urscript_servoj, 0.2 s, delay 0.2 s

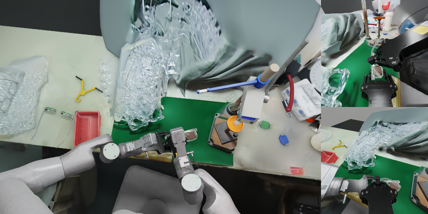R joints 13 28 -62 -118 49 35 -43, 366 35 84, 69 43 -57, 53 -85 0, 0. L joints -9 52 58 -104 -34 -2 -7, 348 34 16, 49 -78 -38, -84 -54 0, 44. Camera 195 28 1003, 27 8 -96, 30 -96 0
servoj([0.2351, 0.4871, -1.0837, -2.0630, 0.8518, 0.6114, -0.7589]) # right
rq_move(255) # right
servoj([-0.1620, 0.9034, 1.0143, -1.8078, -0.5968, -0.0277, -0.1253]) # left
rq_move(93) # left

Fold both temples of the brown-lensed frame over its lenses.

servoj([0.2182, 0.5629, -1.0480, -1.9506, 0.7921, 0.5006, -0.6029]) # right
rq_move(255) # left
